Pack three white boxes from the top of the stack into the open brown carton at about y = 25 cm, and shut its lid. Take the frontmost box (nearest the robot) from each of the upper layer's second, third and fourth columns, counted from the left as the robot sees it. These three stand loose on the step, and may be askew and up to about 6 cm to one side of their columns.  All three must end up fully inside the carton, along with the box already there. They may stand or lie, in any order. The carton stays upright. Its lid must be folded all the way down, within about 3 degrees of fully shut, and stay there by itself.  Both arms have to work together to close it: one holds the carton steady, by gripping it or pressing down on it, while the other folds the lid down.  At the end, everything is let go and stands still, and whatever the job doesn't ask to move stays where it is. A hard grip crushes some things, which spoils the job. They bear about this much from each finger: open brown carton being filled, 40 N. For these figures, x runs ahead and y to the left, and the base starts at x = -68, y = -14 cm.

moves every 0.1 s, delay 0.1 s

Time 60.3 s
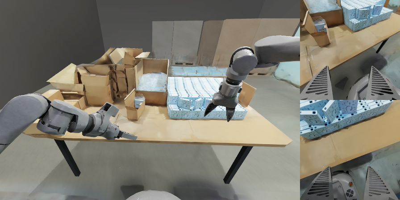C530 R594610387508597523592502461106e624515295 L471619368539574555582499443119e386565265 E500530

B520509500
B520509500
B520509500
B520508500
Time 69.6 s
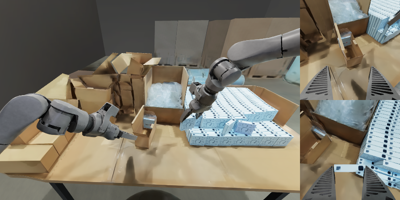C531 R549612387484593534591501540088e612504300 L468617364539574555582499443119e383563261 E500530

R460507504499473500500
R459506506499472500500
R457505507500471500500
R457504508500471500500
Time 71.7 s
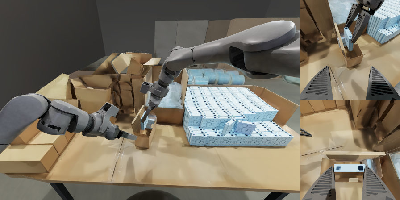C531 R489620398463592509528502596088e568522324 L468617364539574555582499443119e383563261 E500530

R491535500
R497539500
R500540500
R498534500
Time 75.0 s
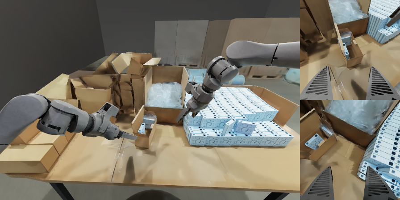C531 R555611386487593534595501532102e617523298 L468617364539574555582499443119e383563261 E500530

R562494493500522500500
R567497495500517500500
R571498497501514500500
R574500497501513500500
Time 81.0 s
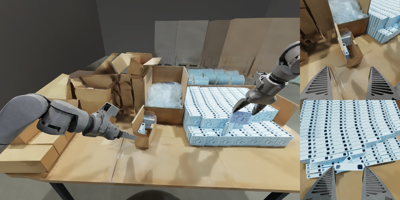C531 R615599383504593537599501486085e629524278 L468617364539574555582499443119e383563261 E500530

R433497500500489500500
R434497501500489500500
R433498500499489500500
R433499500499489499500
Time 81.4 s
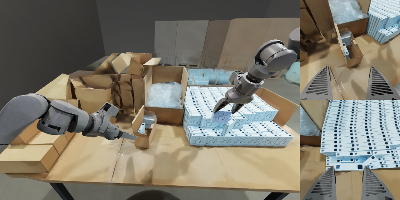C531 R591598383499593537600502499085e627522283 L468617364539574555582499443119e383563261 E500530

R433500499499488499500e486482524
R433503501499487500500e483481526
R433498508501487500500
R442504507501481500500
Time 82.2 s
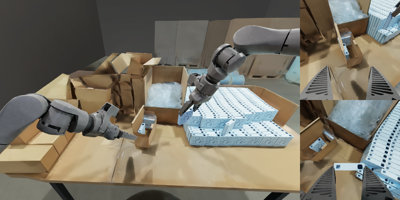C531 R546603388479593532586501551085e613518303 L468617364539574555582499443119e383563261 E500530

R456517505500472500500
R456517505499472500500
R455515506500473501500
R453512507500474501500
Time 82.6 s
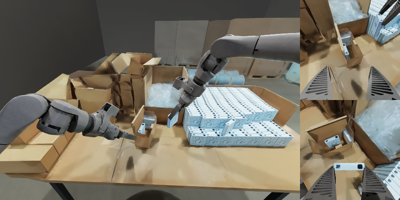C531 R530609392468592522559501581085e603521311 L468617364539574555582499443119e383563261 E500530

R454511507500474501500
R449507509501482501500
R446507508501490501500
R446507506500492500500
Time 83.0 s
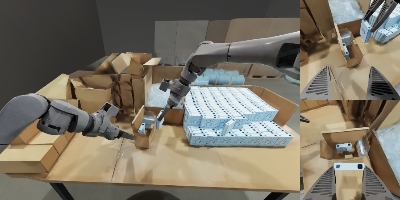C531 R511614395463592513537502593085e589522319 L468617364539574555582499443119e383563261 E500530

R447505505500492500500
R457504504501494500500e462513509
R468504502501496500500e470513505
R483503499
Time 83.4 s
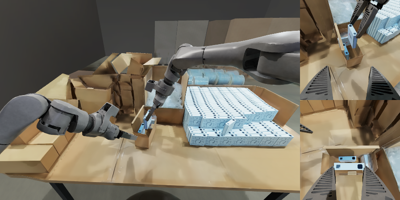C531 R494616397462592510528501596085e576526323 L468617364539574555582499443119e383563261 E500530

R493500500
R498498502
R498498501
R497498501
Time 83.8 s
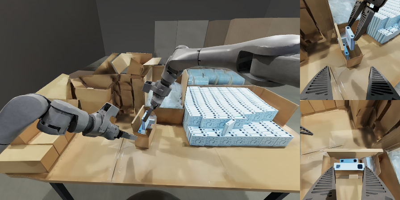C531 R494616397462592510528501596085e574527323 L468617364539574555582499443119e383563261 E500530

R497498501
R499498501
hold
hold
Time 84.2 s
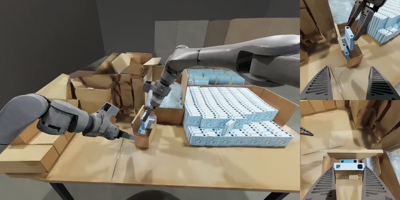C531 R493616397462592510528501596085e573528323 L468617364539574555582499443119e383563261 E500530

R500510500500499500500
R500522499
R500533498
R502539499
R501540499
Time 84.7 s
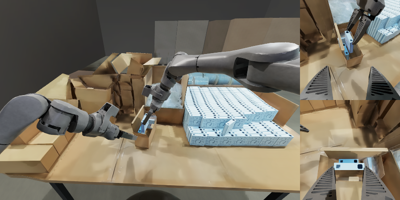C531 R493626397461592510528501596085e573533323 L468617364539574555582499443119e383563261 E500530

R500540498
R498533498
R497527499
R497522500
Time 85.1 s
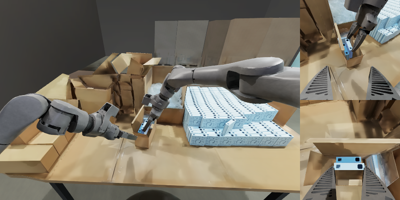C531 R492639398461592510528501596085e570540322 L468617364539574555582499443119e383563261 E500530

R498520499
R500512499
R501506499e498507498
R502503500500499499520e498506499
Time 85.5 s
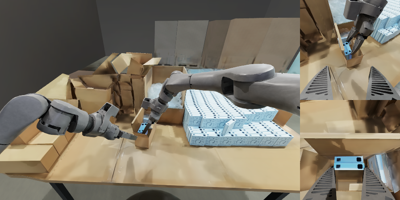C531 R491642398462592510527501596088e568543322 L468617364539574555582499443119e383563261 E500530

R501504497499499500520
R500502499500500500513
hold
hold
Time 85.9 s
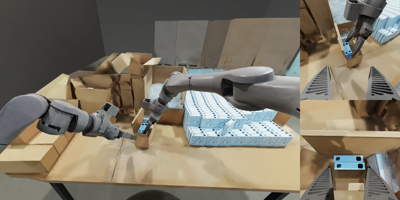C531 R491643397462592510527501596103e568544322 L468617364539574555582499443119e383563261 E500530

hold
hold
R503487499
R506474499
R511461500
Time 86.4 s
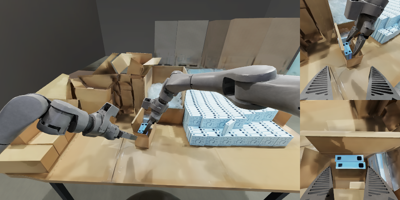C531 R493639397462592509527501596103e571541322 L468617364539574555582499443119e383563261 E500530

R516456499500501500500
R535460499500507500500
R551466499500513500500
R563473499501511498496
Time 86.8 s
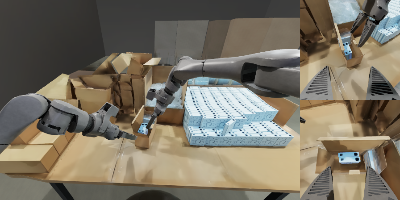C531 R504624395463592512535502594103e583533320 L468617364539574555582499443119e383563261 E500530

R565476498501506497500e544490484
R564479497501493492477e531485487
R564484496501481487480
R561481497502476486472
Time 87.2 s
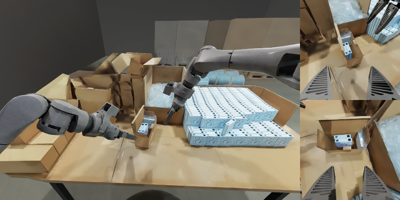C531 R534616392475596508522497597072e598525314 L468617364539574555582499443119e383563261 E500530

R561477499503476487482
R562479499503476487472
R563483498502476486482
R564487498502479488487
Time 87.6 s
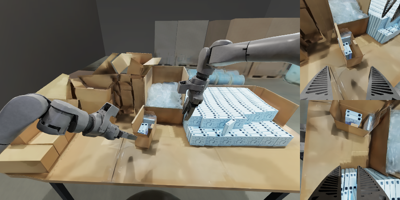C531 R556610390490599505491494599037e604518310 L468617364539574555582499443119e383563261 E500530

R566490499502482490500
R568494498501484491500
R568497497501485491500
R568500497501486492500e516492483
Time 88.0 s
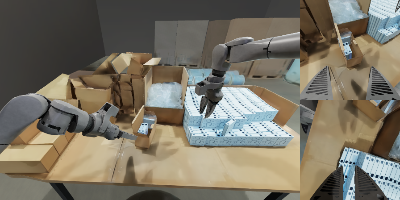C531 R584608389503600506466495594034e611515304 L468617364539574555582499443119e383563261 E500530

R569500497501486492500e514492484
R562495502502486492500
R556498499501488493500
R542501498500491495500
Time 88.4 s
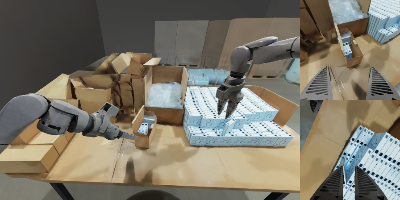C531 R609608387513599508449500586034e616513298 L468617364539574555582499443119e383563261 E500530

R530501498500494497500
R515501499500497498500e501492497
R506501498e499491499
R498496503
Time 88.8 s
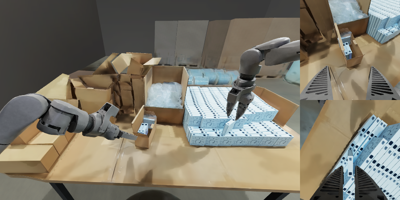C531 R617608386516598509445501583034e617513297 L468617364539574555582499443119e383563261 E500530

hold
hold
hold
hold
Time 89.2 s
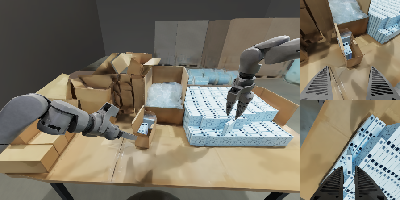C531 R617608387516598509444501583034e617513297 L468617364539574555582499443119e383563261 E500530

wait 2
R501512500
R502525501
R505528500
R506524500
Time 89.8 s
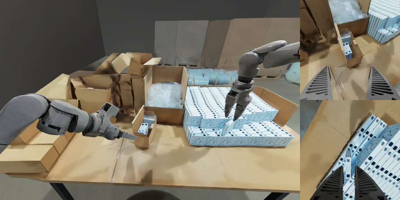C531 R616615387515598509444501583034e617514298 L468617364539574555582499443119e383563261 E500530

R506521501
R506521501e497502504
R505513500e497498503
R500502501
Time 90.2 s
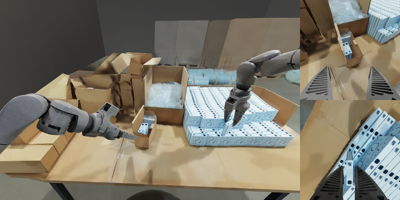C531 R618623387515598508444502583034e616516299 L468617364539574555582499443119e383563261 E500530

R500498501501500500495
R501500500500500500495
R502500500500500500490
R501500500500500500490
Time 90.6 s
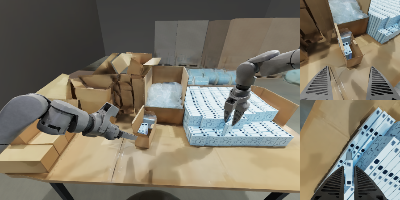C531 R618622388515598509444501583025e616516299 L468617364539574555582499443119e383563261 E500530

R500500500500500500490
R500500500500500500490
R500500500500500500495
R500500500500500500491
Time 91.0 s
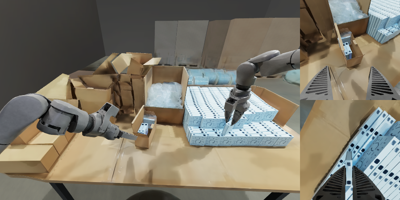C531 R618622387515598509444501583018e616516299 L468617364539574555582499443119e383563261 E500530

R500500500500500500495
R500500500500500500495
R500500500500500500495
R500500500500500500505
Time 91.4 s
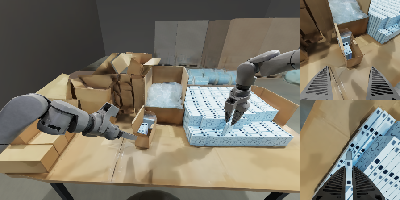C531 R618622387515598509444501583018e616515299 L468617364539574555582499443119e383563261 E500530

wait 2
R496497499
R492493498
R487494497
R484496497
R488501497
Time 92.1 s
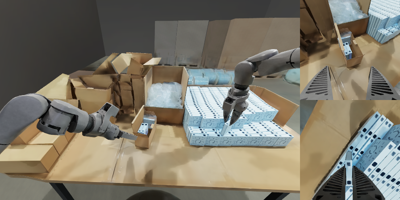C531 R613621386515598509444501583018e616514299 L468617364539574555582499443119e383563261 E500530

R495504498
R499504499e498494501
R500503499e498494501
R500498501500500500514
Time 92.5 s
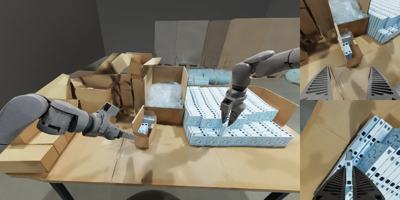C531 R612622386515598509444501583020e616513299 L468617364539574555582499443119e383563261 E500530

R500499501500500500514
R500499500500500500510
hold
hold
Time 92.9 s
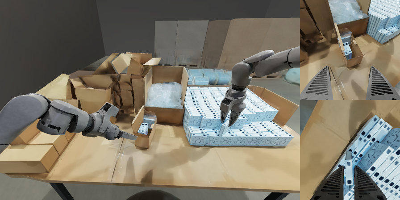C531 R612622386515598509444501583031e616512299 L468617364539574555582499443119e383563261 E500530

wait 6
R500488500
R500476500
R503479499501511504509
R503487499502521509509
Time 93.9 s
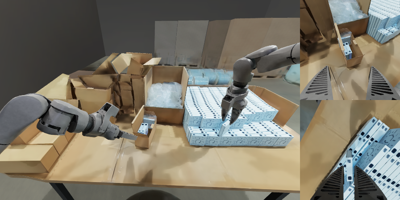C531 R612616385513599508449500586034e617511297 L468617364539574555582499443119e383563261 E500530

R506492498503530512518
R508494498503535514515
R508496497503537515521
R508497496503537515515
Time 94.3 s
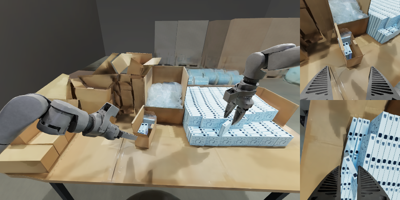C531 R614614384498600509494491599057e621512291 L468617364539574555582499443119e383563261 E500530

R508496497503537515521e513504480
R508496497503537515515e512505479
R510496496502537514521
R509497495502538515515
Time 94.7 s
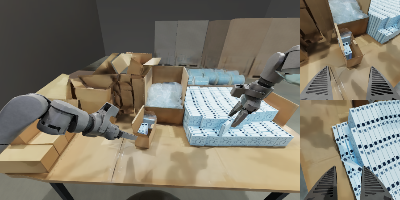C531 R616613382484597518547491588083e626515283 L468617364539574555582499443119e383563261 E500530

R507496497503534514517
R507497496502529512511
R505497497501521509510
R504498498501514505506
